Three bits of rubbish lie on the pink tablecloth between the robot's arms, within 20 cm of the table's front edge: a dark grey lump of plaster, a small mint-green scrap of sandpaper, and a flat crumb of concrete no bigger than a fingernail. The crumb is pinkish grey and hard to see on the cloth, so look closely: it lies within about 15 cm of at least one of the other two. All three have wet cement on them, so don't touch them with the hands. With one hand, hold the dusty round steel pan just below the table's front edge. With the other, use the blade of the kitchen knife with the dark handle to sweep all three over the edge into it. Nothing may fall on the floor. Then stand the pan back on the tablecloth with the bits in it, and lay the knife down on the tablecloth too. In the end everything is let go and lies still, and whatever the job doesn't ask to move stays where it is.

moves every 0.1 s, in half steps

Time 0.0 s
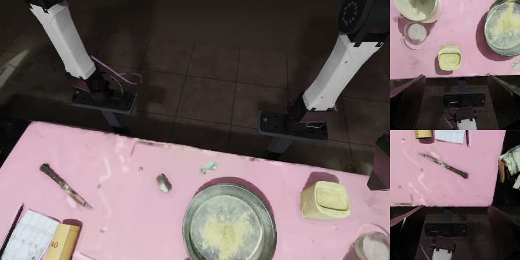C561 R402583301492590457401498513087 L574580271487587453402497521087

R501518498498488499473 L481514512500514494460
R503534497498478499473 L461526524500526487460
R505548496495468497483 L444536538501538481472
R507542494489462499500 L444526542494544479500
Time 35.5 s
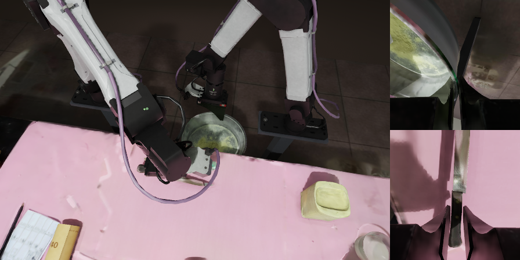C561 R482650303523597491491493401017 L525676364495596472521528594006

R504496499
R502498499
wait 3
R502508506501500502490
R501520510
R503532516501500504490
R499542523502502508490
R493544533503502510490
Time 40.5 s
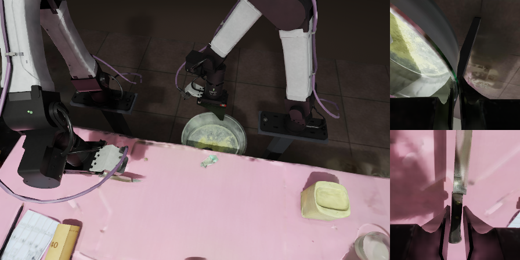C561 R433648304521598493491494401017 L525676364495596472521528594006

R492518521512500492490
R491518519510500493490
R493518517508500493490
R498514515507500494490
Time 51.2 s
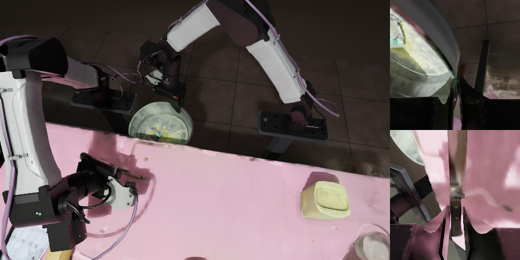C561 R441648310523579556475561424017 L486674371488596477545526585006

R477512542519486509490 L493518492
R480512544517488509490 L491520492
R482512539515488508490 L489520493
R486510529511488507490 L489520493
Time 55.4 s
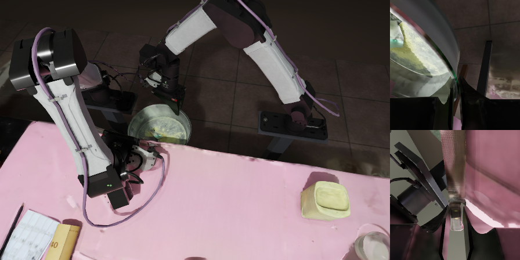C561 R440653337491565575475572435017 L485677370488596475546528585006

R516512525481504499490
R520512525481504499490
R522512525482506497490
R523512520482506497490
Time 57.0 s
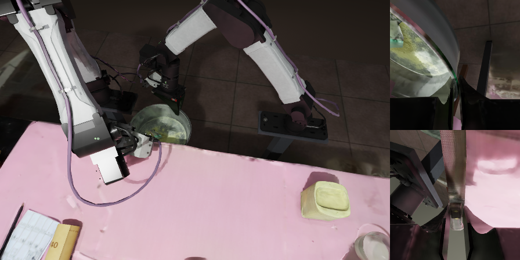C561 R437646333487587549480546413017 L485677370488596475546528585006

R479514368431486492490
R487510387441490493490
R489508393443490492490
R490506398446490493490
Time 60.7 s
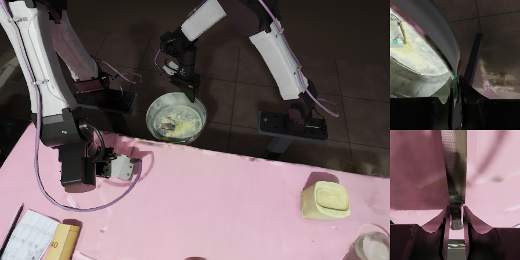C561 R425658309486599501490499400017 L499676385490596474546528584006

R497512503 L526378503501490504494
R495512506 L529372500501490502494
R495510506 L533372498501490502494
R495508506 L534374500500492500494
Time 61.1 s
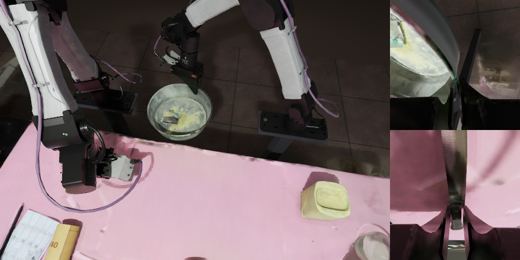C561 R425659309486599502490500400017 L502663385490596473542528586006

R497504503 L533374490501490502494
R499502502 L532374480501490502494
L533380471501490502494
L532404447501490502494
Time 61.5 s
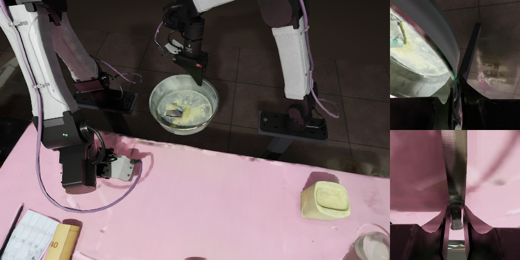C561 R425659309486599502491501400017 L505651383491596473539528587006

L530428426500488500494
L532448405500488500494
L534464396497490497494
L531470401498494499494
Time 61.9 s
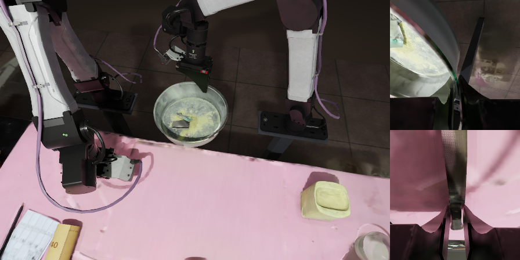C561 R425659309486599502491501400017 L509644371493596473532528591006

L520474408501498502494
L509474441
L505476440502502508494
L504478436502502508494
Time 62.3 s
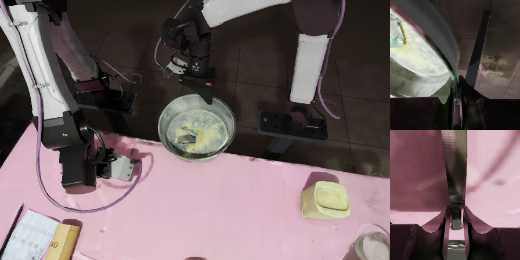C561 R425659309486599502491501400017 L512643357497596472528528592006

L509480420502500508494
L504480436500500508494
L504480438500500508494
L501482435500502508494
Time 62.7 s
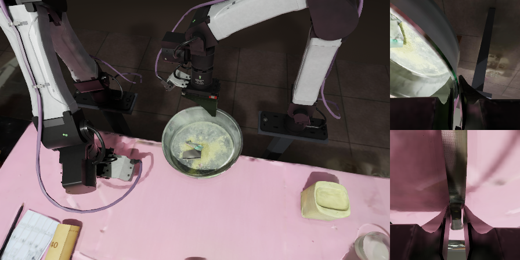C561 R425659309486599502491501400017 L515643346499596472525527593006

L503482420501502510494
L499480435500500508494
L501482439498502509494
L498484436499504511494
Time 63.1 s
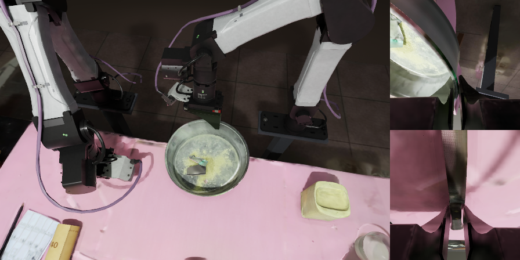C561 R425659309486599502491501400017 L517643335500596473522526594006

L501484420499502511494
L499480434499500511494
L496482437499502511494
L492486440498506513494
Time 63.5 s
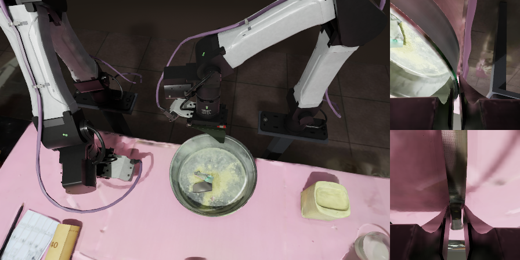C561 R425659309486599502491501400017 L519643325502596473518526595006

L491488434498504513494
L492486438498502513494
L484498459496504516494
L479508477496506516494
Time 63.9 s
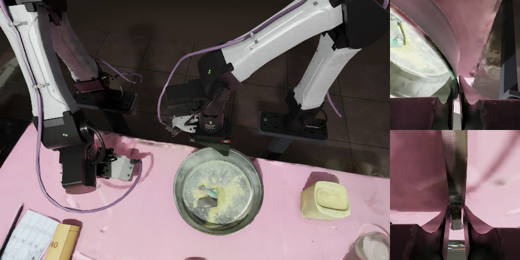C561 R425659309486599502491501400017 L521644315504596474517525595006

L477514486496506516494
L475512487496506516494
L473510487496504516494
L474506489498502515494
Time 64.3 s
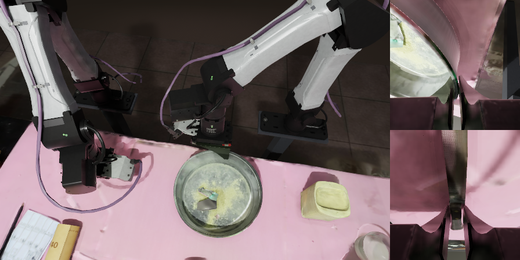C561 R425659309486599502491501400017 L522647314502596474518526595006

L474508491498502513494
L475512493498502513494
L477516494497502511494
L479516494499502511494
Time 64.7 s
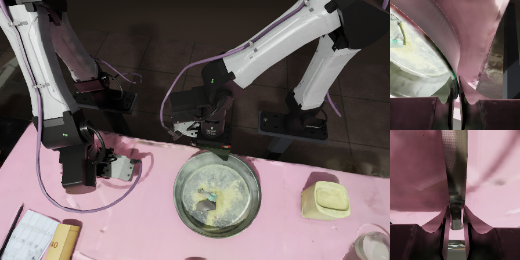C561 R425659309486599502491501400017 L521649314501596473518526595006

L477510494499502511494
L477504494499502511494
L478502496498502509494
L480502496498502509494
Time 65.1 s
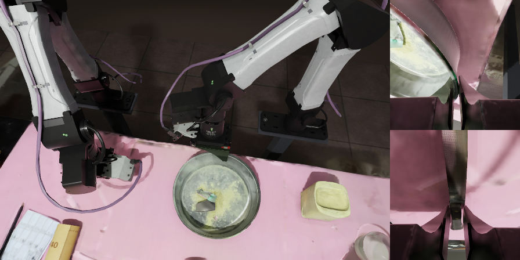C561 R425659309486599502491501400017 L521649314500596473517526595006

L480502496498502509494
L482502497498502509494
L487502498500502506494
L491500498
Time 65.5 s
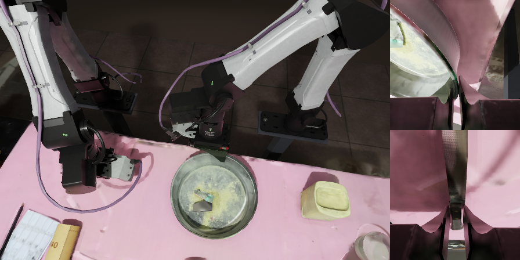C561 R425659309486599502491501400017 L519650314498596473518527595006

L496498499
hold
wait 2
R499496502 L499502498
R499490502 L500506500
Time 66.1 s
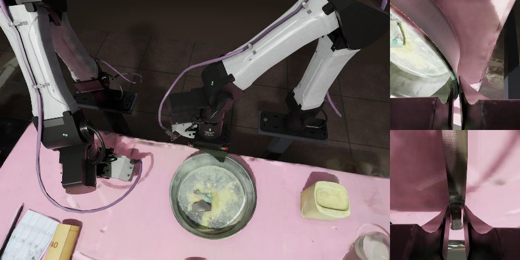C561 R425659309486599502491501400017 L519650313497596473518527595006

R501490502 L500506500
R501490502 L500506500
R499490502 L500506500
R499490502 L500506500
R499490502 L500506500
R499490502 L500506500
R501490502 L500506500
R501490502 L500506500
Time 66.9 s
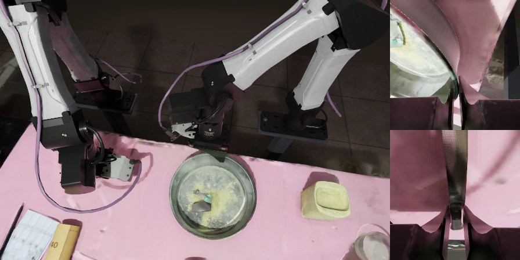C561 R424659309485599503490501400017 L519650313497596473518527595006

R502490501 L500506500
R504490499 L500504500
R503492495 L500504500
R503494495 L500504500
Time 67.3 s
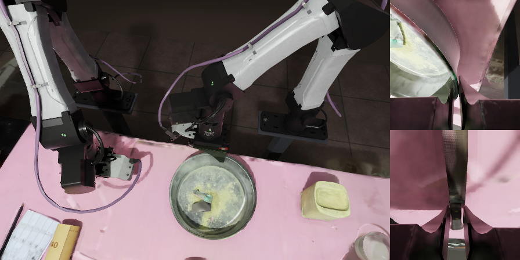C561 R424658310485599504490502401017 L519650313497596473518527595006

R503494495 L500504500
R503496497 L500504500
R503496497 L500504500
R501498498 L500504500
R501496498 L500504500
L500504500
L500504500
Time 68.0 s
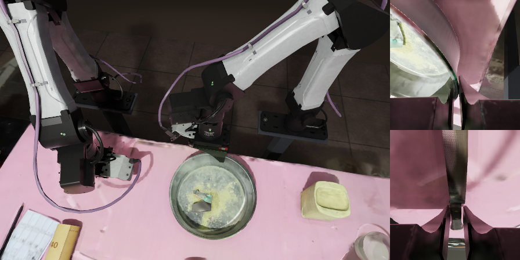C561 R424657310485599503490502401017 L519650313497596473518527595006

R500500500500500500528 L500504500500500500530
R500500500500500500528 L502504499500500500530
R500500500500500500524 L503504503502500499524
L509504510505500494500
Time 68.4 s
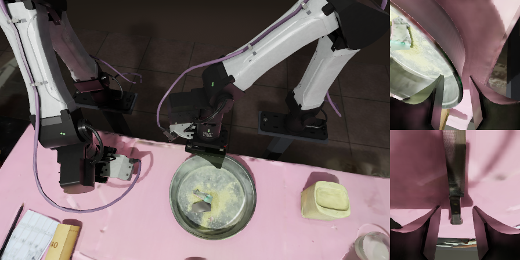C561 R424657309485599503490501400044 L517650312494595470517530594035

R500478500 L514482519507500494500
R500456500 L514458525505500494500
R500430500 L514428533505500496500
R499418504 L507400538
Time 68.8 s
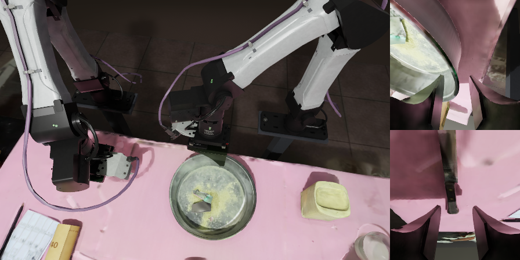C561 R425650307486599500490498401044 L519647314497596471519529594035

R498426513506500500500 L503392537
R496438520509500502500 L510402534
R494466523511500503500 L519434528503496497500
R496488522511500501500 L521458521505496494500
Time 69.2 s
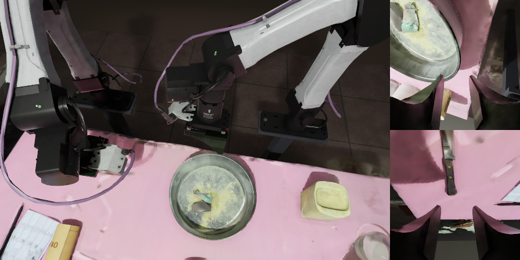C561 R425640308486599500490499401044 L518636317495596471519529594035

R496500516509500502500 L519470515503496497500
R499502511 L510472514
R502502506 L505472511
R501504504 L502474512502496506500
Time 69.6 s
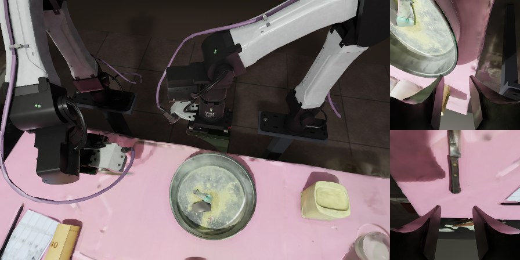C561 R424640309485599502490501400044 L519636317498596472519528594035

L501476510502496506500
L500484508
L501494504
hold
